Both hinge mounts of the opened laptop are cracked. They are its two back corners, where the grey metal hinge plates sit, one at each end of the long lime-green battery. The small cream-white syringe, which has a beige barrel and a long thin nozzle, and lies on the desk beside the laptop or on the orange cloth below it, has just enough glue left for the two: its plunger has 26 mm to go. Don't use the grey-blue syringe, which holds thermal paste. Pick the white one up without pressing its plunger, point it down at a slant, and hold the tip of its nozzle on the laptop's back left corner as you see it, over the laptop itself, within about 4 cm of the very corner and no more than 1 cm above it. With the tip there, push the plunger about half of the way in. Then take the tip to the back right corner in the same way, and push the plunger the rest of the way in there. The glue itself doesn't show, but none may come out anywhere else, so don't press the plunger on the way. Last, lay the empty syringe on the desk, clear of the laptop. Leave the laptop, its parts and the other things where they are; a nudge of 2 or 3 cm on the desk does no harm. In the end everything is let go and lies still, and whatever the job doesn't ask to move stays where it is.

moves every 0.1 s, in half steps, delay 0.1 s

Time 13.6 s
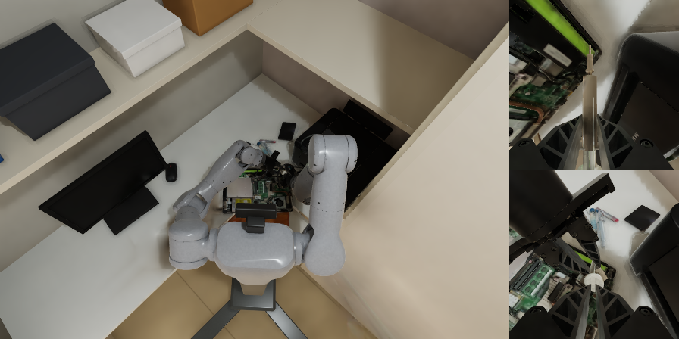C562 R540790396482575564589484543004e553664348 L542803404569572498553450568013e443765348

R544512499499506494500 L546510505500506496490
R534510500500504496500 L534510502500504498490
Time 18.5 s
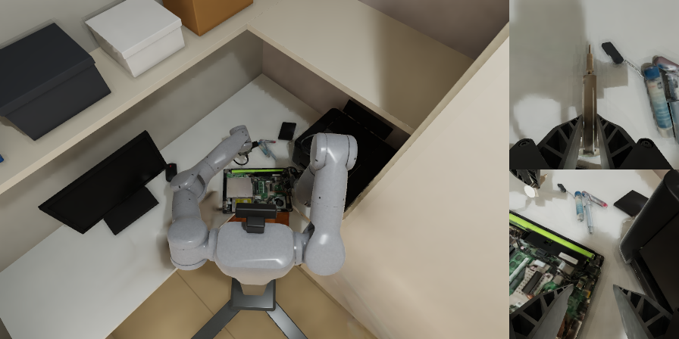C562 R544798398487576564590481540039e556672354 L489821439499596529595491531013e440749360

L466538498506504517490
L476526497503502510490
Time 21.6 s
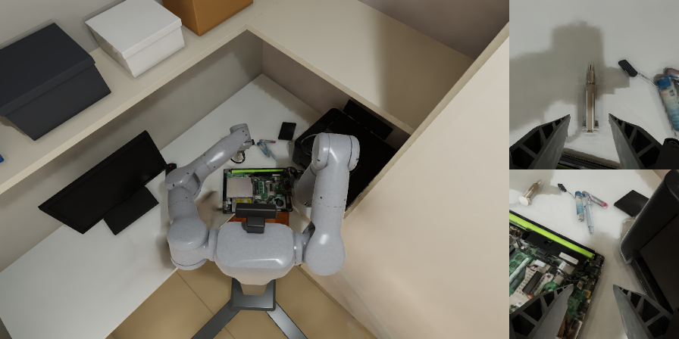C562 R544798398487576564590481540039e558672354 L484810438491594532596500528039e435745361

hold
hold
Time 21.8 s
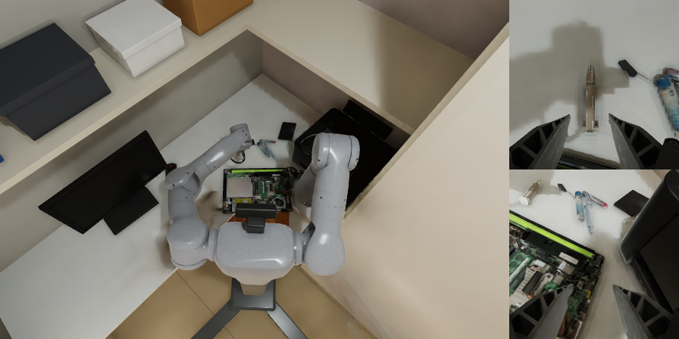C562 R544798398487576564590481540039e558672354 L484810438491594532596500528039e435745362

hold
hold
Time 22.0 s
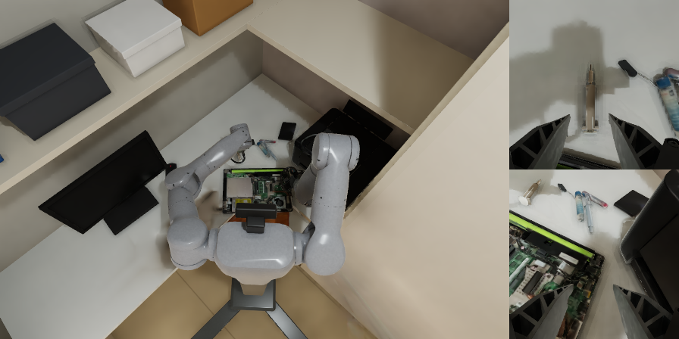C562 R544798398487576564590481540039e558672354 L484810438490594532596500528039e435745362

hold
hold
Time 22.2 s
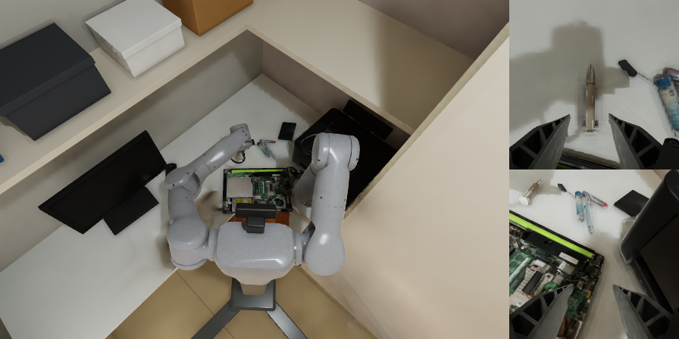C562 R544798398487576564590481540039e558672354 L484810438490594532596500528039e435745362

done
